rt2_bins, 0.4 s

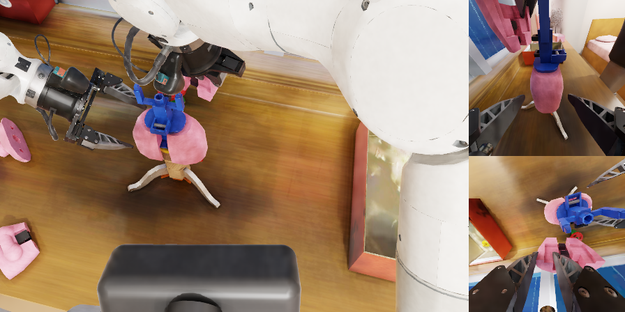R 454 25 307, 25 -14 -96, 45 89 -1, 28. L 440 177 182, -16 -85 -50, -98 20 -2, 82. Camera 0 -25 854, 49 2 -87, 2 -100 -1

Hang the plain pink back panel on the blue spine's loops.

0 130 137 127 128 127 133 255 128 128 128 128 128 128 0
